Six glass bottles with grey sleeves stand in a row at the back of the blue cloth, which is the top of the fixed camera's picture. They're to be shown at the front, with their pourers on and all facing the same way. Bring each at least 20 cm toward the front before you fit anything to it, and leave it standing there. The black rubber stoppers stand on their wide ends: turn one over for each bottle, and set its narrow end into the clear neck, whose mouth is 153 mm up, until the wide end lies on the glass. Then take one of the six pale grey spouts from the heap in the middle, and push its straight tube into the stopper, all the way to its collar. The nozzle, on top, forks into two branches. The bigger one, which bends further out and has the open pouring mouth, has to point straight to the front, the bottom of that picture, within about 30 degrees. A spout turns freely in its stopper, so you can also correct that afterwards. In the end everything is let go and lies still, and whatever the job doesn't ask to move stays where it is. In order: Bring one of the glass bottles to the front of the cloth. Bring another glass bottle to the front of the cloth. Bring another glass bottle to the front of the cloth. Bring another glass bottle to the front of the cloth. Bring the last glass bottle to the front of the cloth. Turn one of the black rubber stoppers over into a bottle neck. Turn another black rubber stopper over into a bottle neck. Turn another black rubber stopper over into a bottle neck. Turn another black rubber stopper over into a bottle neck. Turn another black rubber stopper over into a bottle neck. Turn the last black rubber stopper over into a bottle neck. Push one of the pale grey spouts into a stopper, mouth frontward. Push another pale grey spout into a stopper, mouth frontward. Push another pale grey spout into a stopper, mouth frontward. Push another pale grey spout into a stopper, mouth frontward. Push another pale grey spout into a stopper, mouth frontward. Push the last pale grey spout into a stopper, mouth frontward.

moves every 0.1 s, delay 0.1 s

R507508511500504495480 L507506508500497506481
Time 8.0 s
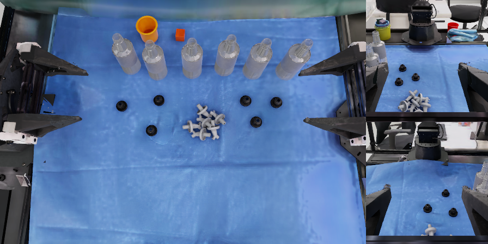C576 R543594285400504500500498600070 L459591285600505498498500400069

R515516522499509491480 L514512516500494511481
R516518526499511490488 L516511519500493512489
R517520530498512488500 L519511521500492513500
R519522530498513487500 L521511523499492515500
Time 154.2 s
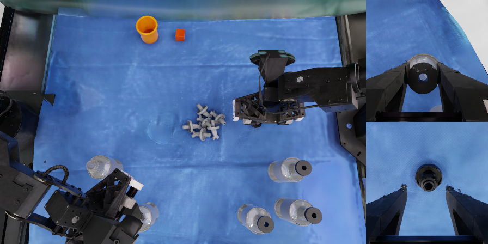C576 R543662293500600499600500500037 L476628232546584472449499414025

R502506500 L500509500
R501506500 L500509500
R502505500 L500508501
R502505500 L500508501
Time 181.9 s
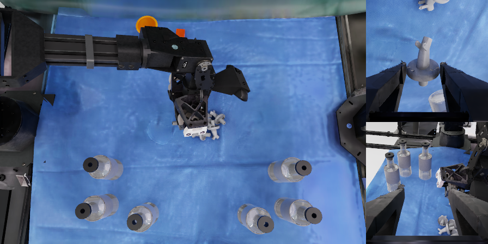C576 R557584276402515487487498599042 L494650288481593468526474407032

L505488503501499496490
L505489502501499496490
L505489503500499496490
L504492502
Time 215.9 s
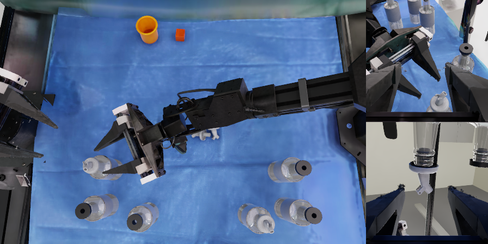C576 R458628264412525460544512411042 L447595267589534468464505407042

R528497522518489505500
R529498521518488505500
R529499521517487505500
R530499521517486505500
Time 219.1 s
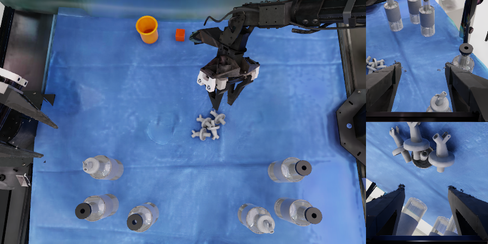C576 R519652299486578438577548542042 L447595267589534468464505407042

R497498504
R497498504
R498498504
R498499503
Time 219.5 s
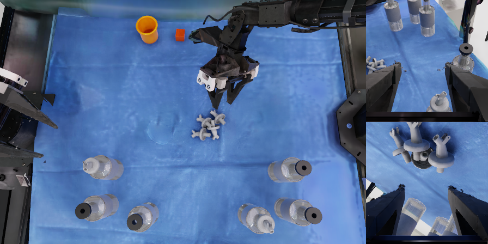C576 R518651300485578439577548543042 L447595267589534468464505407042

R498499502
hold
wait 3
R495500495502493499500
R489501491504485497500
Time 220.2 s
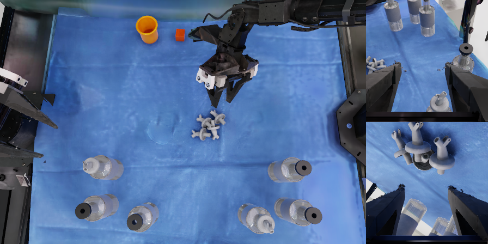C576 R517651301487578439575548545042 L447595267589534468464505407042

R486502486506480496500
R484503482507478495500
R484504483508478494500
R484504484508479494500
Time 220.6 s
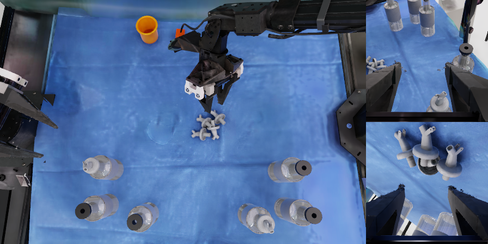C576 R511652296507583444563540567042 L447595267589534468464505407042

R484503485509480494500
R484502485511480495500
R483502485512480495500
R484502485512482495500
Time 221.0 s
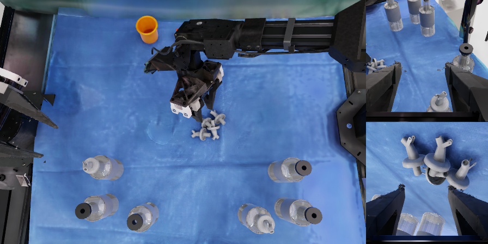C576 R506654292522587456548529582042 L447595267589534468464505407042

R488501489509488496500
R490500491508491497500
R491499494508493498500
R492499494507493499500
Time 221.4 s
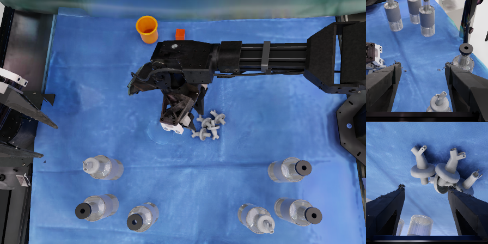C576 R502655289531590468537520591042 L447595267589534468464505407042

R492499492506494499500
R493498492506495499500
R493498493506495499500
R494498493506495499500
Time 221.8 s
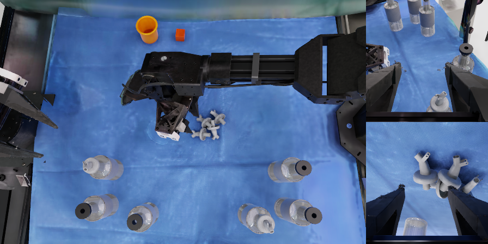C576 R500655288534591476531514594042 L447595267589534468464505407042

R494498494505496499500
R497497495504498500500
R498497497
R499496498
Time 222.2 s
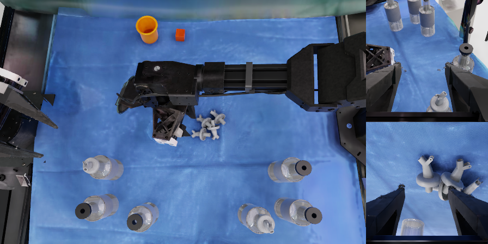C576 R499656287536591480527511596042 L447595267589534468464505407042

R499496498
R499496497
R499496497
R499496498
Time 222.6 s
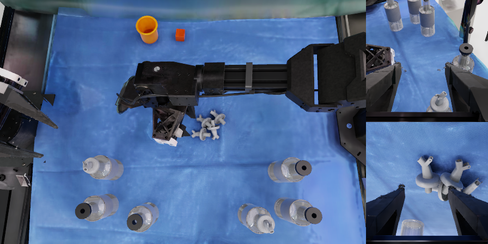C576 R498656287536591480528510596042 L447595267589534468464505407042

R499496498
R499496499
R499496500
R499496500
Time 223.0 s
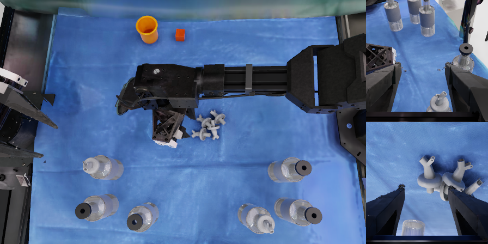C576 R498656286536591481528509596042 L447595267589534468464505407042

R499496500
R499497500
R500497500
R500498500
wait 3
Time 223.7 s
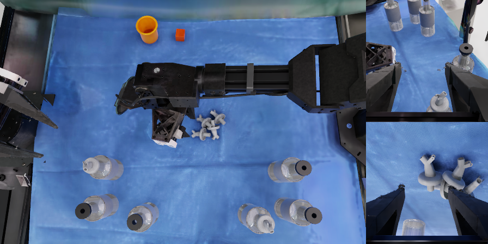C576 R498655286535592481528509596042 L447595267589534468464505407042

hold
R501503500500499499500
R501507500
R502509500500498498500
R502512499500498498500
R503515499500497497500
R504517499500497497500
R505520499499497496500
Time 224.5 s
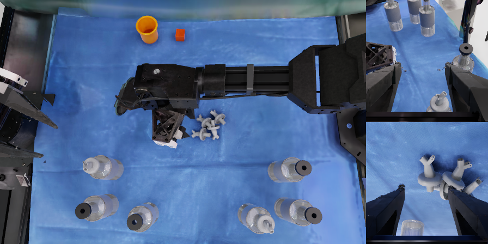C576 R498655286535592482526509596042 L447595267589534468464505407042

R505521499499497496500
R506522499499498496500
R507522498500498496500
R509522498500499496500
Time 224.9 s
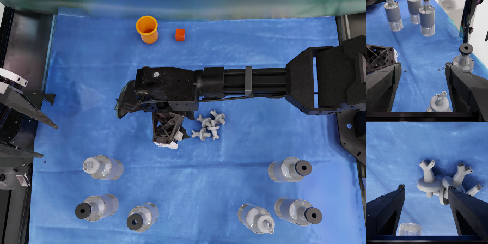C576 R498658286535592483525509597042 L447595267589534468464505407042

R509522498499499496500
R508521498499499497500
R508520498499499497500
R507517499500499497500
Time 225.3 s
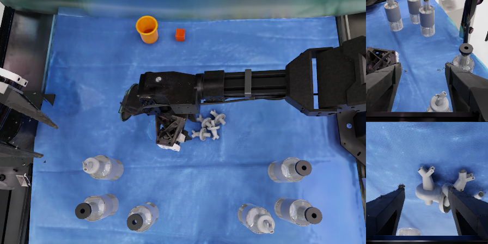C576 R500662285536592483525508597042 L447595267589534468464505407042

R507515499500499497500
R508516498499499497500
R508516498499499497500
R507513499
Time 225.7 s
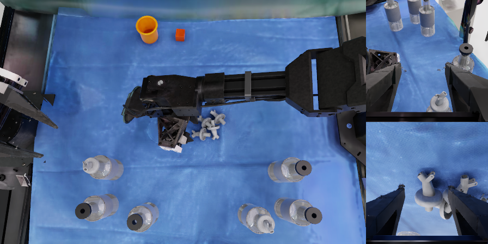C576 R501664285537591483525508597042 L447595267589534468464505407042

R505510500
R504509500
R505508500
R504508500
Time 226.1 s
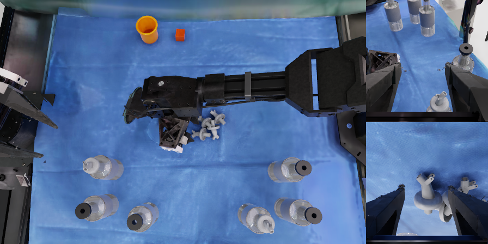C576 R501665285537591483524508597042 L447595267589534468464505407042

R503507500
R502506500
R501503500
hold
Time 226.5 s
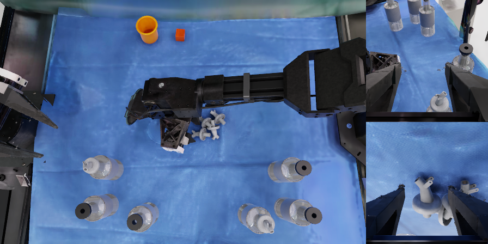C576 R502666285539591483524508597042 L447595267589534468464505407042

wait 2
R504500499
R508500498
R510498497
R507493497
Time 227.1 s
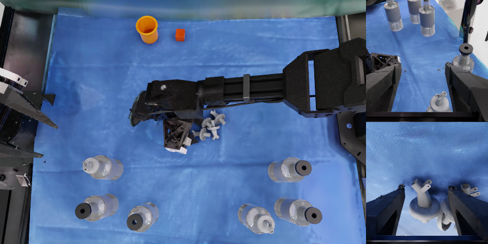C576 R505669285540590483524508597042 L447595267589534468464505407042

R504493497
R504492497
R505492496
R504492497
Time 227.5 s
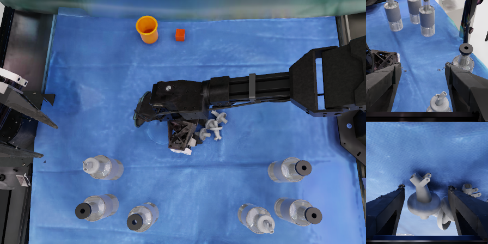C576 R507669284540590483524508597042 L447595267589534468464505407042

R502492497
R502493497
R500492498
R499493498
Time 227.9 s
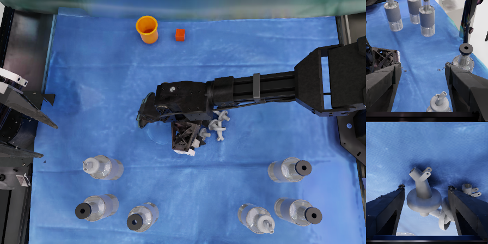C576 R509669283540590483524508597042 L447595267589534468464505407042

R498492499
R497492499
R498493499
R498493499
R498493499
R498494499
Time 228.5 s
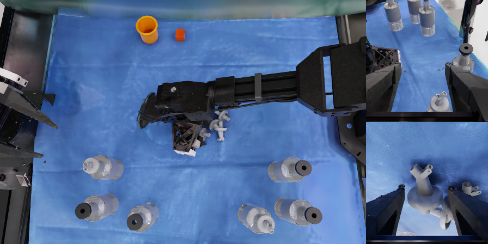C576 R509668283540590483524508597042 L447595267589534468464505407042

R499497500
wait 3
R498500501
R497500501
R497500501500500501460
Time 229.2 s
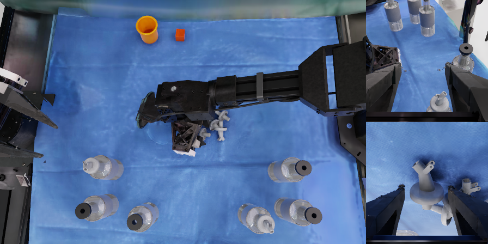C576 R508667283539590483524508597042 L447595267589534468464505407042

R496501501500500501460
R497501501500500501470
R497501501500500501470
R497501501500500501470
R497501501
R498501501
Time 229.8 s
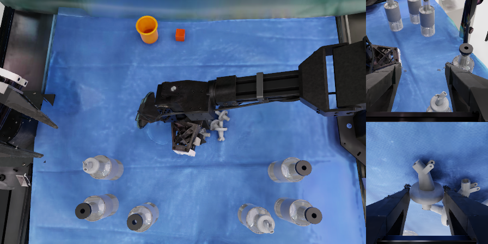C576 R508667283539591483523508597030 L447595267589534468464505407042

hold
R500502501
R500499501
R500495501
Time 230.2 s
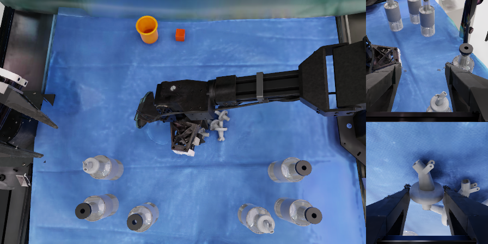C576 R507666283538591483523509597030 L447595267589534468464505407042

R500487501
R501480501
R500466502
R499454502
